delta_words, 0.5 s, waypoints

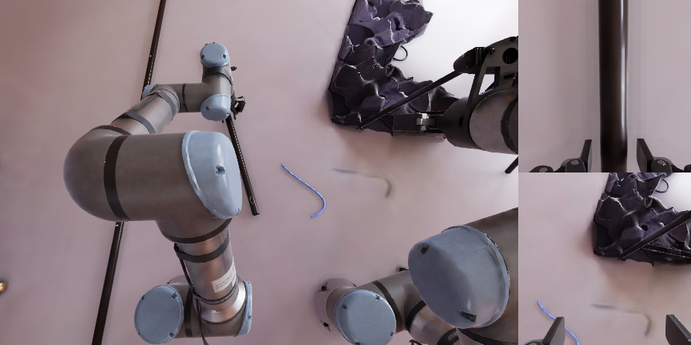R 305 436 252, 3 87 49, 100 -1 -3, 87. L -123 847 517, 0 100 0, 96 0 27, 43. Camera 871, -1 94 33, 100 1 0

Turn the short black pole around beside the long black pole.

L down 6 near 1 tipaway 0 open 1
